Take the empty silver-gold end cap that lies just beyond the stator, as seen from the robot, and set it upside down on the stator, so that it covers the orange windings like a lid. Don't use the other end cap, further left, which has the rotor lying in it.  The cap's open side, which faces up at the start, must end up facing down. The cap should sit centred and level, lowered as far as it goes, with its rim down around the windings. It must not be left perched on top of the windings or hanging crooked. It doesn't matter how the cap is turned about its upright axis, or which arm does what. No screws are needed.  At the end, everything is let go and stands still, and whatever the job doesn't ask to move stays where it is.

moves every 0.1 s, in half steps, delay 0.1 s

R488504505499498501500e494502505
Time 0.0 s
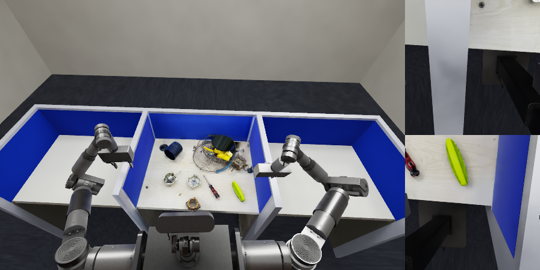C548 R581730380497596527600504500080e647700353 L391731398502600500600498502080e345710365

R455516516494494505500e478508520 L499494501
R411532535489488512500e453516537 L499494501
R372552549487484515500e431526552
R340574556485484516500e406532561
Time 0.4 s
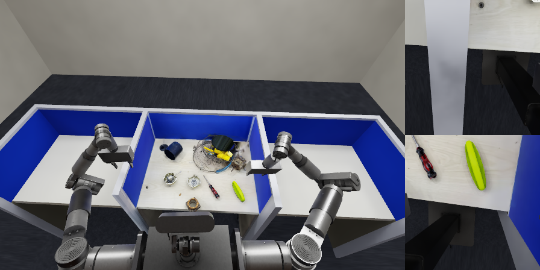C548 R567734387489597523599511505080e640702358 L391731398502600500600498502080e345710365

R317596558485480513500e388534564
R308620553488478508500e371536560
R304638546496480504500e357536551
R311652536503478497500e349536539
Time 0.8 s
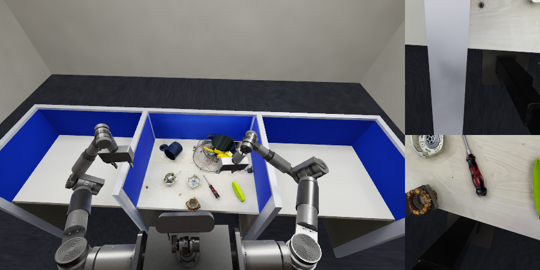C548 R528756402477596515597520517080e616709370 L391731398502600500600498502080e345710365

R326656526509474492500e347532528
R343650518515474489500e352526513
R365632515520474490500e364522502
R386608511522472491500e380518493
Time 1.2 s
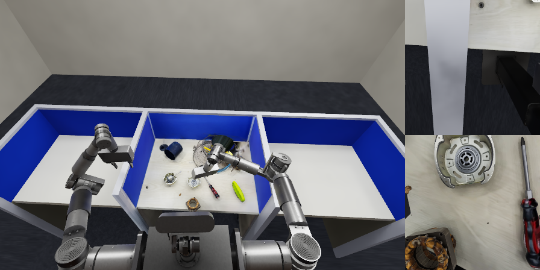C548 R493788411479595522593512535080e587715375 L391731398502600500600498502080e345710365

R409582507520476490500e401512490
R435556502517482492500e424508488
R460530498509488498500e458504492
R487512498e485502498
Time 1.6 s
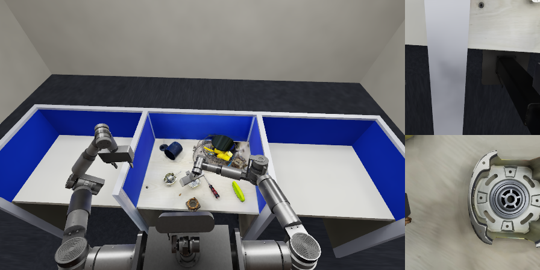C548 R476802414480592532587501550080e568717373 L391731398502600500600498502080e345710365

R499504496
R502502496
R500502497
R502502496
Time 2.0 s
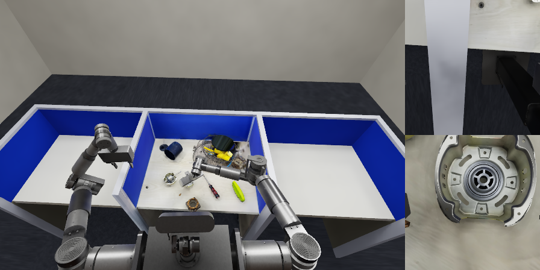C548 R475803414480592533586500551080e566717373 L391731398502600500600498502080e345710365

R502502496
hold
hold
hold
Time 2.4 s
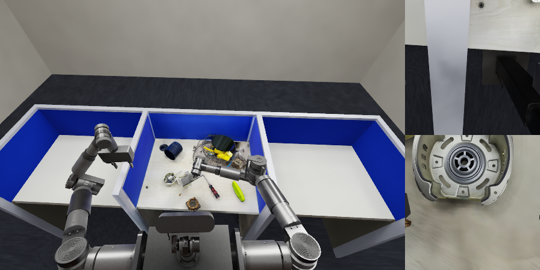C548 R475803414480592533586500551080e566717373 L391731398502600500600498502080e345710365

hold
R500504508501500499460
R502508517503502500460
R501510518503502503468
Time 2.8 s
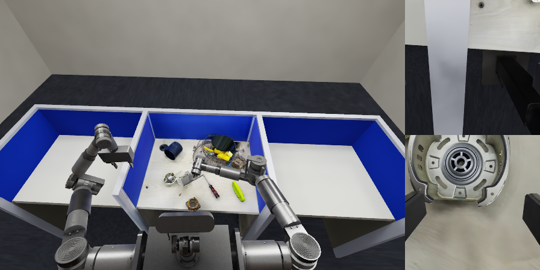C548 R475804415480592533586500551052e566717373 L391731398502600500600498502080e345710365

R501510518503502503483
R502510520503502500494
R502510520503502500500
R502510520501502501500
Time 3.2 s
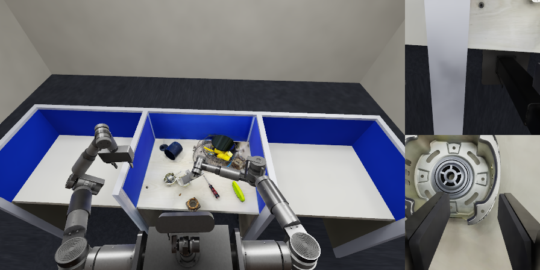C548 R475806419480591536587500550029e566719373 L391731398502600500600498502080e345710365

R502510520501502501500e500520494
R501510518504504502500e500520494
R499510514
R502512517501502501500
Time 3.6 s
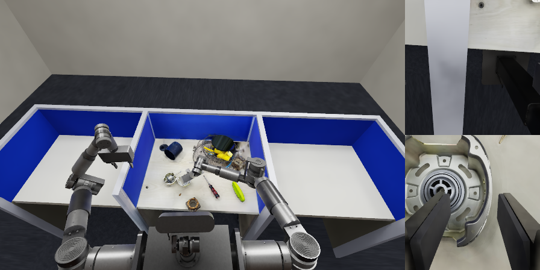C548 R475808423479590538588500548028e565722372 L391731398502600500600498502080e345710365

R502514517
R501518510503502500500
R500520506
R499522501
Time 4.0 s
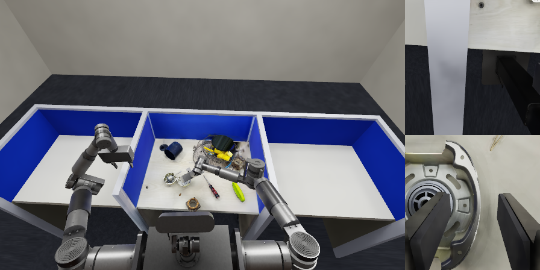C548 R476811427479589540588500547028e565724371 L391731398502600500600498502080e345710365

R500522500
R501522499e500526492
R500522500e500526492
R497520497
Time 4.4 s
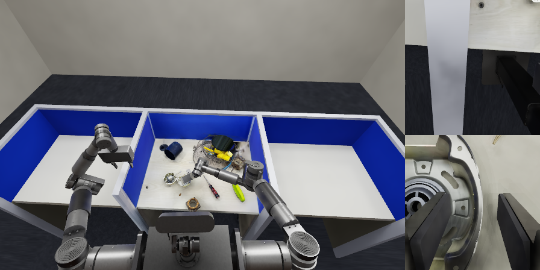C548 R476815427479589540588499547028e564727370 L391731398502600500600498502080e345710365

R500516497
R500508497500500500471
R500502500500500500471
R499500501500500500489
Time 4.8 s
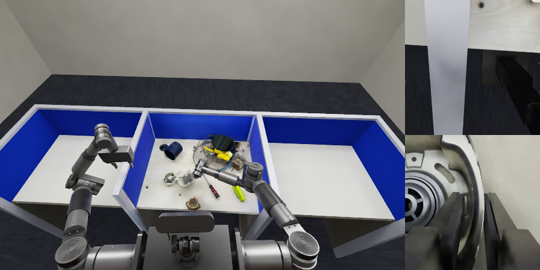C548 R476818427479589540588499547010e564729369 L391731398502600500600498502080e345710365

R500500500500500500490
R500500500500500500490
R500494500
R500488500
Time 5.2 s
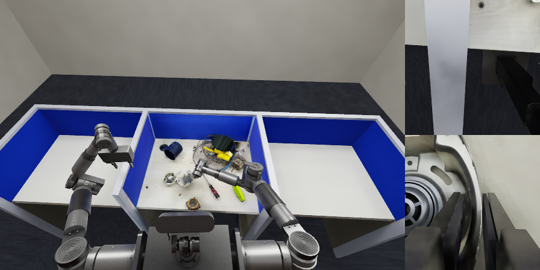C548 R476818427479589540588500547010e563729369 L391731398502600500600498502080e345710365

R500476500
R500466500
R500450503
R501440504
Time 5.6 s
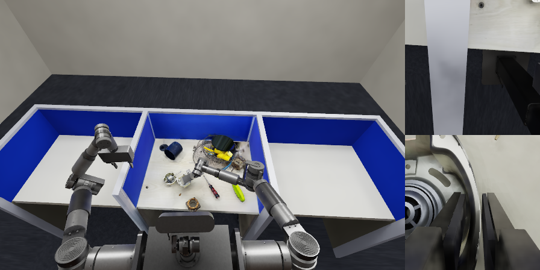C548 R476814426479589540588499547009e564727370 L391731398502600500600498502080e345710365

R498448504497502506491e517490506
R497462503494506511491e520502504
R499480501497504508491
R503496503
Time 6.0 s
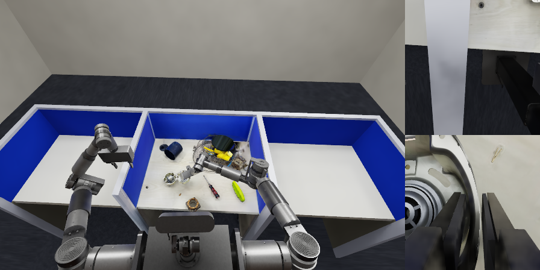C548 R475803426476589538589504545009e567724372 L391731398502600500600498502080e345710365

hold
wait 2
R499478499493504507491 L510488502500504492500
R499458496489508512491 L518478505501508483500
R503434494488512519491 L528464507504510475500e481478491
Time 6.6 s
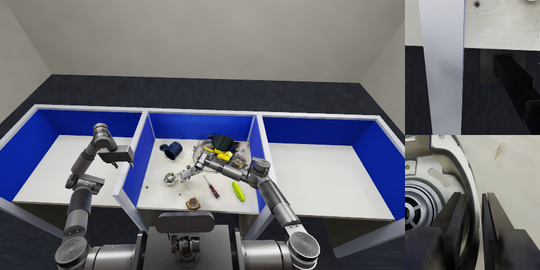C548 R475800426474590535590509543009e570723372 L392730398506600500600494500080e345710365

R506416489485514522491 L539452508504514469500e481478491
R515406489485514522491 L541444506507512469500
R518402487483512520491 L552444504507510466500
R522400485483512520491 L561442504509512468500
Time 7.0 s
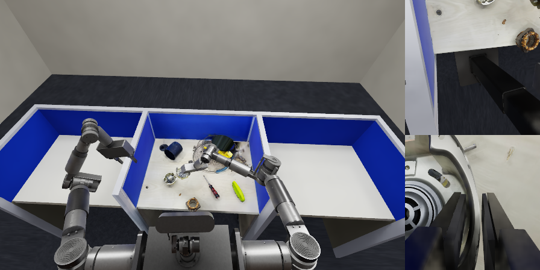C548 R475785422464589528590526534009e578720374 L400721399526596502596474491080e343707364

R522396485483514520491 L565440503510510469500
R525398483483512520491 L571440501510508469500
R526398481485512519491 L572442499509508471500
R529400482484512518491 L574442498510508472500
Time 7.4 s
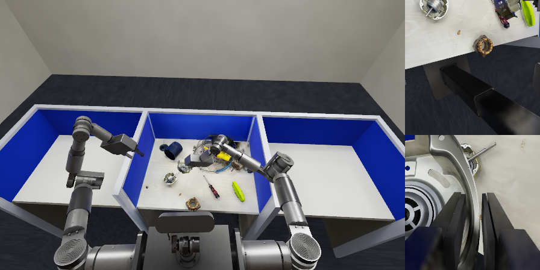C548 R480761417451585519587546518009e590714375 L416706400552585506585450480080e347708366

R528398480484510518491 L577440498513506472500e554514521
R528398477485510516491 L580442495514506474500e561516523
R529400479485510516491 L585440493515506475500
R529400479484510518491 L585440493514504477500
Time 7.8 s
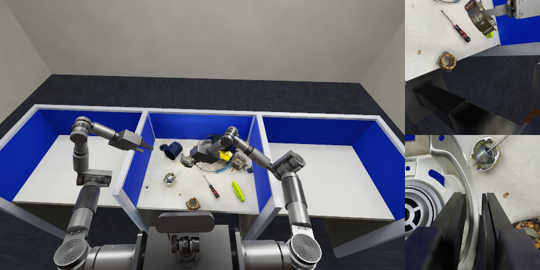C548 R485740411441580512581558505009e598708375 L433693399568572511572437471080e357710370

R531400477484510518491 L585442493515502478500
R531400477482510516491 L584442491518502478500
R531402477482510516491 L585442490518502478500e569508516
R531402475484508518491 L587444489518500481500e576506515
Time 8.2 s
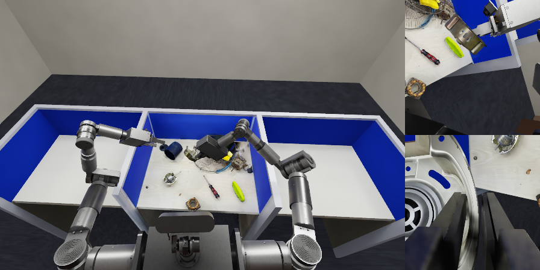C548 R491721406433574506574567491009e605704375 L448681399579559518561430463080e365710372

R532402473482508516491 L591442485521500481500
R534402475481508517491 L590442486522500483500
R532400476481508517491 L588442487522500483500
R534402475479508519491 L587442486523498484500
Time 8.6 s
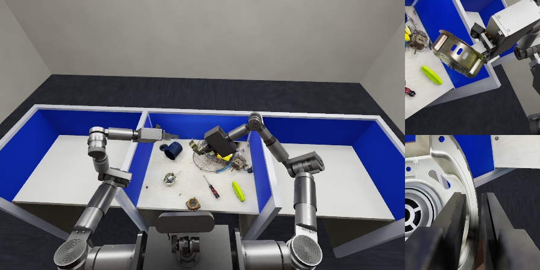C548 R498698398423564499562574474009e612699373 L469666397586541529550428451080e381711375

R534402472478508520491 L586444484525496486500
R535406473475506520491 L584444483528496486500
R535406473473506521491 L584446483529496487500
R534416478473506521491 L576452482529496490500
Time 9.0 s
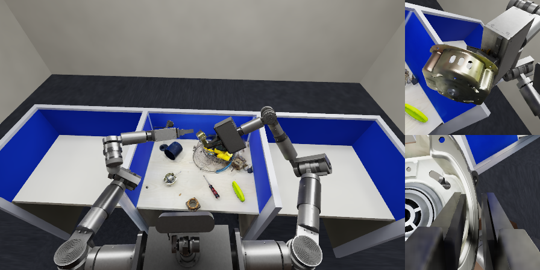C548 R505677392414551492549576457009e617696371 L486652395589524540545434439080e394710375

R532424479473504521491 L567456485529496490500
R525440483475502520491 L552464488524496494500e513488502
R520454487478500517491 L540476488519496497500e500482503
R515470492482500513492 L523484495514496498500
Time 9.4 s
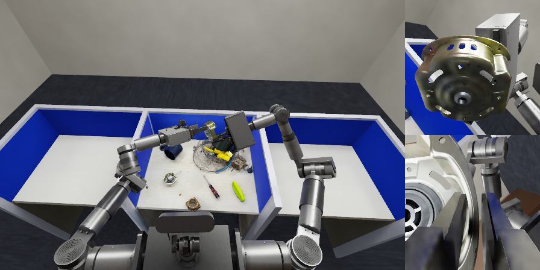C548 R511661387407535485536572441009e621697370 L499644393588509546543444429080e401709375

R510480496488500511492 L516490497510498499500
R506492497494500505492 L507494499
hold
hold
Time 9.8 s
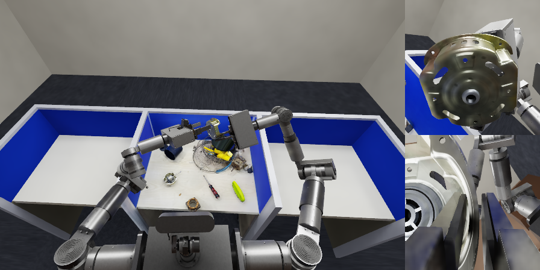C548 R512657386405528483532570436009e622699369 L502642393588506548544448427080e402708375

hold
L508500500507498502500
L514498504514498506500
L517500504512498508500
L515498505513496505500
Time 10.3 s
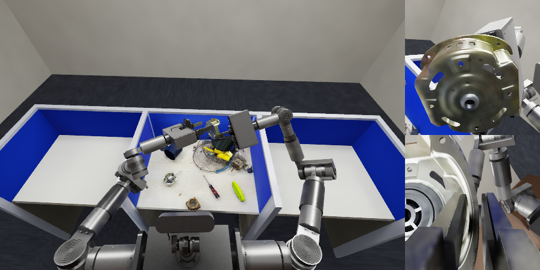C548 R512657386405528483532570436009e622699369 L503642393587505549545453424080e402708375

L510498502510498505500e491488502
L510502502e491490502
L508500506503498500500
L508500506
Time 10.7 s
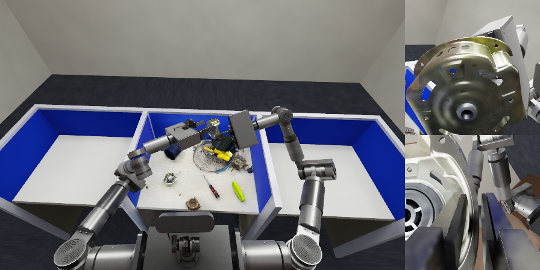C548 R512657386405528483532569436009e622699369 L506641394586504551548459422080e402705376

L508502503501500501500
L506502503
L506500503
L507500505
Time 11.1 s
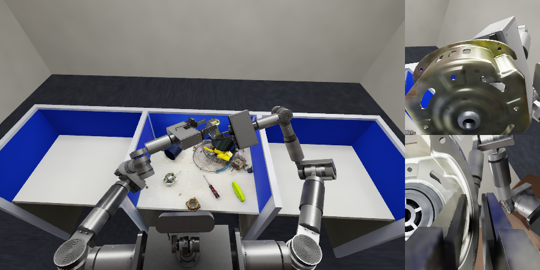C548 R512657386405528483532569436009e622699369 L508641395586504551548460422080e402705376

L507500505
L506500503
L504500502
L503502500
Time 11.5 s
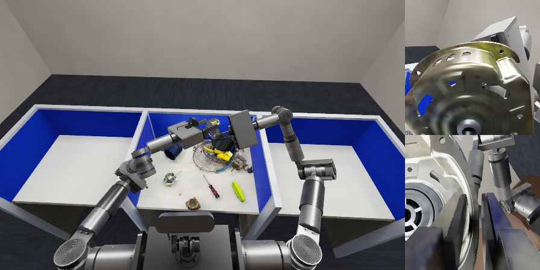C548 R512657386405528483532569436009e622699369 L509641395586504551548460422080e403705375

L503504500
L503504500
L503504500
L503504500
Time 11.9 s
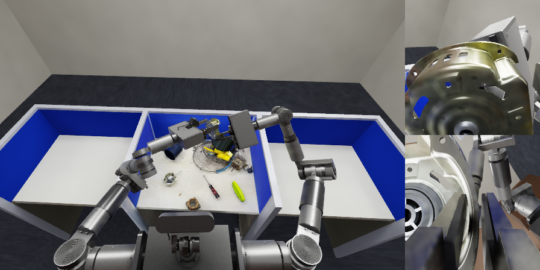C548 R512657386405528483532569436009e622699369 L509641395586504551548461422080e404705375

hold
L503502500
L503504500
L501506499
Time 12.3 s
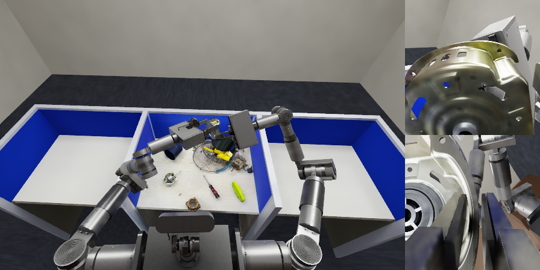C548 R512657386405528483532569435009e622699369 L510641395586504551549461422080e404705375

L501506499
L501506499e491498502
Le491496502
hold
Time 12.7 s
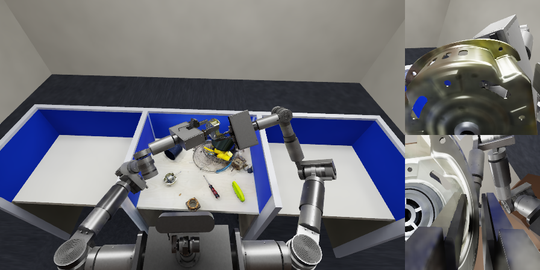C548 R513658386405528483532569435009e622699369 L510643395586504552549461422080e403706375

hold
L501500499500500500460
L501500499500500500460
L500500500500500500460
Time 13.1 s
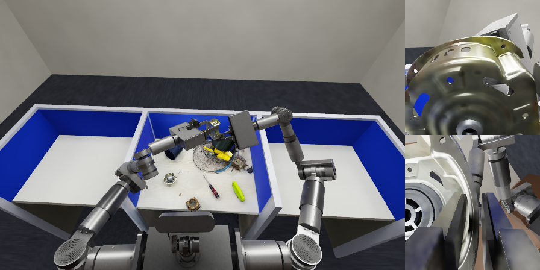C548 R513658386405528483532569435009e622700369 L510643396585504552549461422078e403706375

L500500500500500500460
L500500500500500500460
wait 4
R500500500500500500518
R500500500500500500518
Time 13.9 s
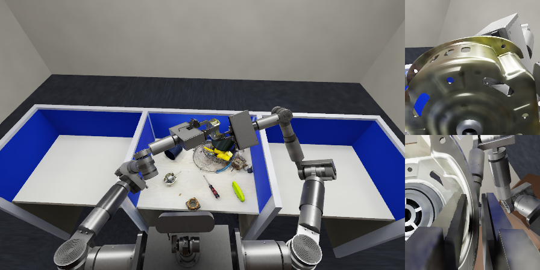C548 R513658386405528483532569435009e622700369 L510643396585504552549461422078e403706375

R500500500500500500506
hold
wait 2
R508500506
R518500511
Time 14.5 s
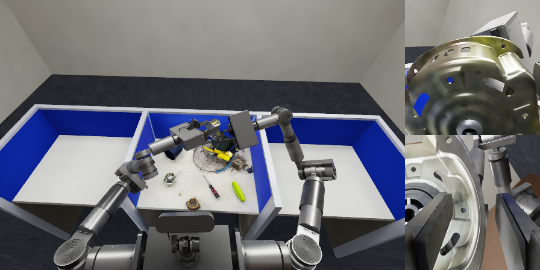C548 R513658386405527483532569435026e622700369 L510643395586504551549461422078e403706375

R519500512
R519502512
R519502512
R519500512
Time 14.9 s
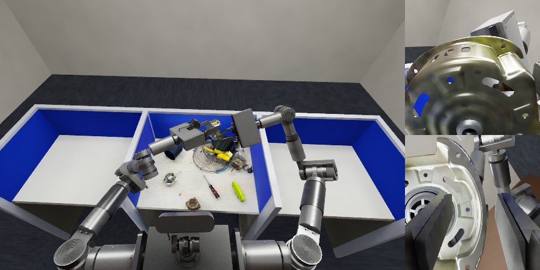C548 R517657388405527483532569435026e624699369 L510643395586504551549461422078e403706375

R529488517
R538476525
R545464529
R549458531
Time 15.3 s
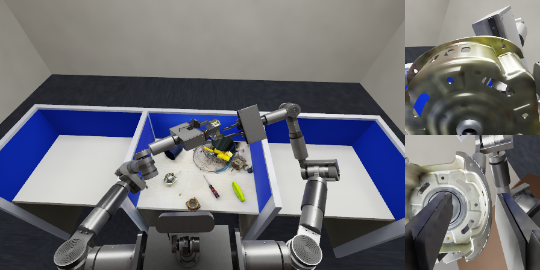C548 R524655393405528482532569435026e625697368 L510643395586504551549461422078e403706375

R538464525
R526472517
R512486508
R501494501
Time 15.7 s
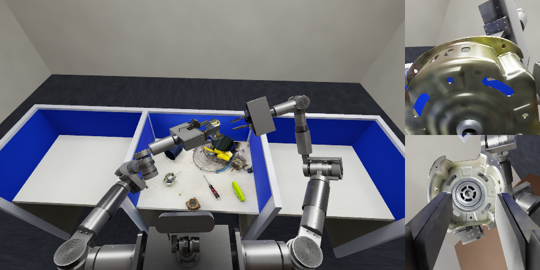C548 R531649398405527483532569435026e624691368 L510643395586504551549461422078e403706375

hold
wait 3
L502526511493498504490e501508499
L508600541475492514490e507532496
L511694568458486528490e513562491
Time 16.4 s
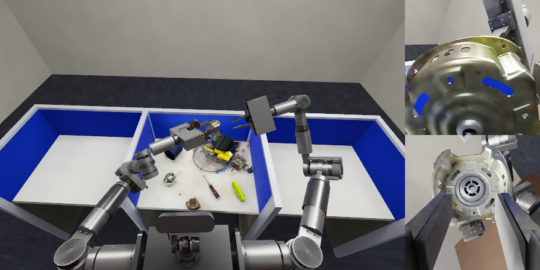C548 R531648398405527483532569435026e624690368 L511648397585509553551459425078e403708375

L504780570441480542490e519588483
L485842543429478553490e524604473
L489704512457488531490e515566481
L475712485456488535490e517568474
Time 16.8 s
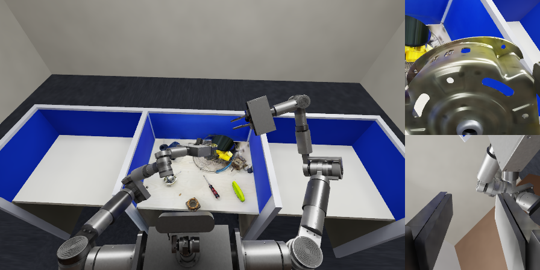C548 R531648398405527483532569435026e624690368 L510705409567555550574453452078e407725371

L440814446435482559490e525598459
L461702454459490538490e516568470
L454676431461492535490e514564465
L416728390448490556490e521582451
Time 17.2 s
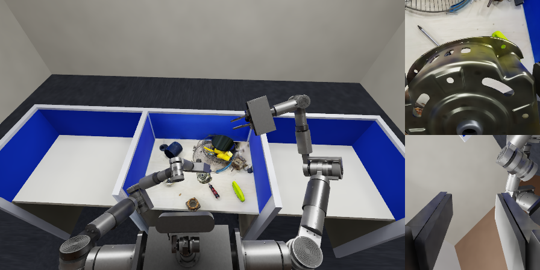C548 R531648398405527483532569435026e624690368 L500753400540587530591467475078e411740365

L414710373449494554490e521582446
L434642392463498542490e516560455
L459578431478500526490e511536471
L487528474491500508490e505514487
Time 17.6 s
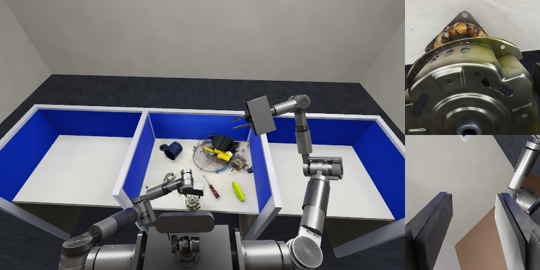C548 R531648398405527483532569435026e624690368 L484791378506600501599495486077e414753356

L500506494
hold
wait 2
L503518519503500500490e505508493
L507554550506500500490e511522479
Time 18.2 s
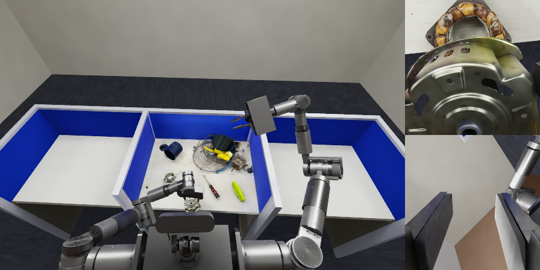C548 R531648398405527483532569435026e624690368 L483793377503600500599497485077e415755354

L505562550e513524475
L499532517e508512488
L500508500
hold
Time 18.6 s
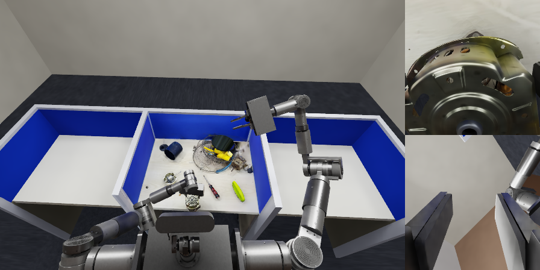C548 R531648398405527483532569435026e624690368 L484801385503600502599497485077e416758351

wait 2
L499500499501500501490
L500502497
L502504496
L500504497
L500504500
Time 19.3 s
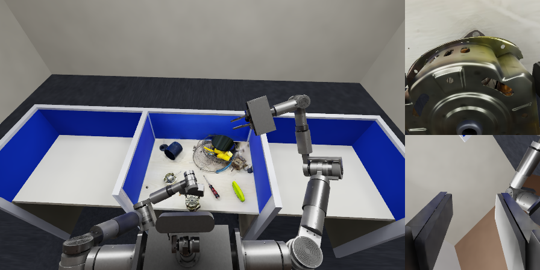C548 R531648398405527483532569435026e624690368 L484802384503600502599497486077e416758351

L500504500
L499504499500500503490
L499506499
L500504500
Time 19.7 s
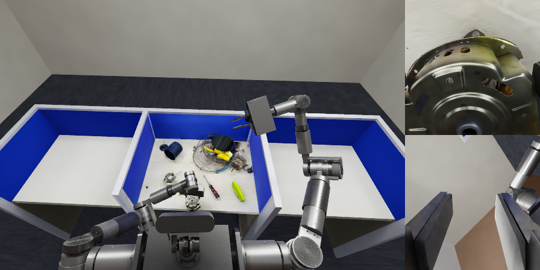C548 R531648398405527483532569435026e624690368 L484803384502600502599498486077e416758351

L500504500
L500506500
L500506500
L499504499
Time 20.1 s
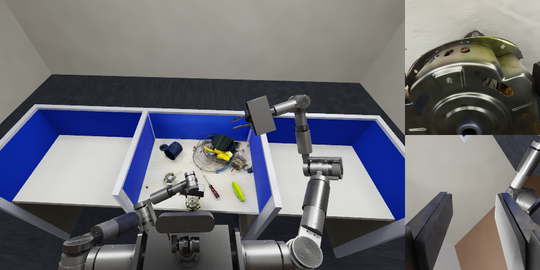C548 R531648398405527483532569435026e624690368 L484804384502600502599498486077e417758351

L500504500500500503490
L500506500
L500504500
L500504500
